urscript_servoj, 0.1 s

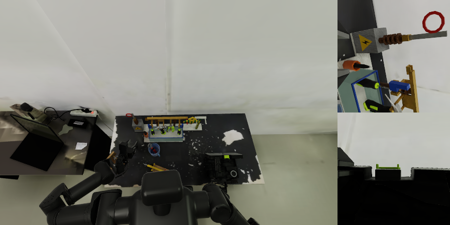R joints 48 -38 8 -105 -129 -17 65, 245 -382 167, 94 -4 33, 33 -2 -94, 7. L joints 8 75 -29 -137 65 9 37, 393 208 201, 83 -26 -50, -30 -95 0, 45. Camera 44 -28 1300, 46 -3 -89, -6 -100 0
servoj([0.8403, -0.6680, 0.1427, -1.8355, -2.2441, -0.3006, 1.1372]) # right
rq_move(239) # right
servoj([0.1468, 1.3170, -0.5144, -2.3834, 1.1318, 0.1530, 0.6394]) # left
rq_move(147) # left

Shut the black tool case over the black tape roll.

servoj([0.8059, -0.6449, 0.1625, -1.7761, -2.2372, -0.2727, 1.2104]) # right
rq_move(255) # right
rq_move(144) # left
